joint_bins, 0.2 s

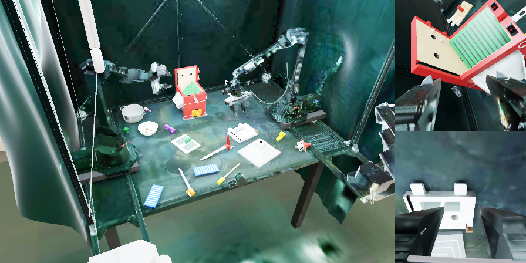R joints -20 1 37 15 59 51, 42 -196 75, -25 -5 -97, 20 -98 0, 40. L joints 54 -3 36 -90 36 158, 276 109 209, 16 -89 -43, -73 18 -66, 55. Camera -1021 484 936, 73 -30 -62, -38 -93 0

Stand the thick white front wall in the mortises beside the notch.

129 130 131 129 124 127 189 128 128 128 128 128 128 255
